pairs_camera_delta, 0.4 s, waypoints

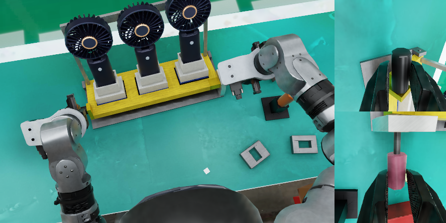R 172 -80 727, -20 13 97, -25 -97 8, 18. L -202 2 691, -12 -23 96, -22 -94 -26, 19. Camera 731, 0 -25 -97

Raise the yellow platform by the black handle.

R: position x=-19 y=+5 z=-2 rotation rx=+0.0 ry=-0.7 rz=-0.5 grip=-18 | L: position x=-1 y=-8 z=-5 rotation rx=+2.3 ry=-0.5 rz=+0.1 grip=-19
